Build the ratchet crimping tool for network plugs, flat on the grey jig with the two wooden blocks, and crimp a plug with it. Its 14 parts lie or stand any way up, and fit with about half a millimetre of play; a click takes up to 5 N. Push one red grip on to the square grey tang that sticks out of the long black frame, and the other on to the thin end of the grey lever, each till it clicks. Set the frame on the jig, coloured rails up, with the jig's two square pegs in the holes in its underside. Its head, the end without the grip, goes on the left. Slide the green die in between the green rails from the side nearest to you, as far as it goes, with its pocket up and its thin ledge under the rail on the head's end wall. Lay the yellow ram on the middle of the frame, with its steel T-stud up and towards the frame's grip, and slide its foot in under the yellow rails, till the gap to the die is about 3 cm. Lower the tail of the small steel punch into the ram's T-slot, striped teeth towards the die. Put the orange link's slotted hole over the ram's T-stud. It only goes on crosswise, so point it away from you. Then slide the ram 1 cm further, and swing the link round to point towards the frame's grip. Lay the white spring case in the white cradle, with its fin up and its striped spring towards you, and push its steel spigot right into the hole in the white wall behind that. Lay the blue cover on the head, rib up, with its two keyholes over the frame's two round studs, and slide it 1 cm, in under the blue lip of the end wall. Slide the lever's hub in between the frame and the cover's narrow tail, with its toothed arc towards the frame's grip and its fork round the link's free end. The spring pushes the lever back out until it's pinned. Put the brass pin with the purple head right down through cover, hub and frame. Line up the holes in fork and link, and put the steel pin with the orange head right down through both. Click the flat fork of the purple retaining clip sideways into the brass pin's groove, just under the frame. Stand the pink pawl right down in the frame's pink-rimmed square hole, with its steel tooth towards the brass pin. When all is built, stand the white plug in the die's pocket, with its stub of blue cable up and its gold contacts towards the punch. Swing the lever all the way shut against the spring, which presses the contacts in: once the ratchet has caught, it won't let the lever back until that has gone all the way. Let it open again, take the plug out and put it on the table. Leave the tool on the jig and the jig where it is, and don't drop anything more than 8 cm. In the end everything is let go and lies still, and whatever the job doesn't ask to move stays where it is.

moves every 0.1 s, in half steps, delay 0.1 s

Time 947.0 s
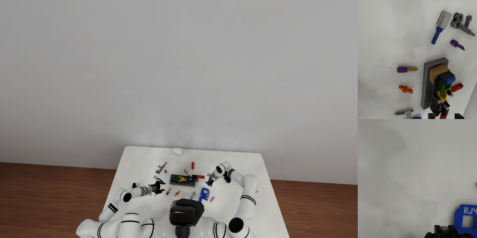C549 R558821350484599500470495405015e598712312 L472791333568567529512451586037e391729259

R435466498492522511490 L536498500522514501500
R439468496494518511490 L535496501520512499500
R441470495492518511490 L533498501520510499495
R437466496490522512490 L538498500524512500495
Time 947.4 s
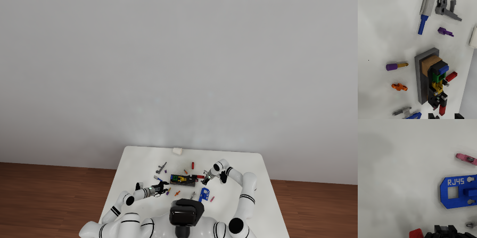C549 R547815349476597498456487411015e596710314 L479791333570563533520438576036e394733257

R439468500491520509490 L535496501520510501500
R439468496491518509490 L535496501520510501500e511512494
R434466494489520510490 L536496500525512502500
R439470496489516510490 L533498501523510502500
